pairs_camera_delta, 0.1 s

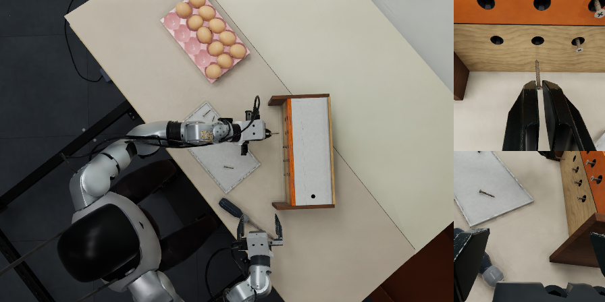R 85 178 1103, 2 -85 53, 99 -8 -15, 82. L 112 -47 1161, 85 0 53, 4 100 -6, 5. Camera 1221, 0 -4 -100

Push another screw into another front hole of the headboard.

L: position x=+3 y=+1 z=-5 rotation rx=+0.5 ry=+0.6 rz=+0.2 grip=-5
